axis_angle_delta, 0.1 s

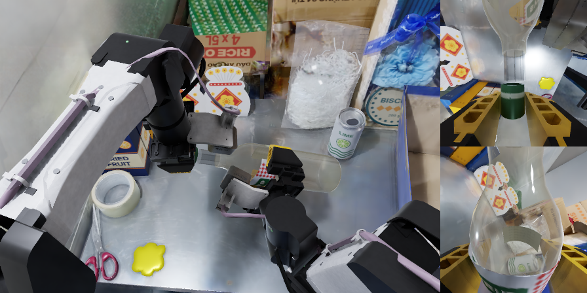R 364 -7 137, 98 19 -9, 16 -42 89, 74. L 339 138 205, 16 -1 -99, -99 -6 -16, 32. Camera 0 11 696, 58 10 -81, 7 -99 -8

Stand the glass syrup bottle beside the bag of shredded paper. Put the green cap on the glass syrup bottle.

right position: -0.1 0.3 0.1; rotation: 0.32 -0.04 0.95 1.1; gripper: 3.3
left position: -0.6 -0.9 0.0; rotation: -0.97 -0.15 -0.17 1.2; gripper: 0.0
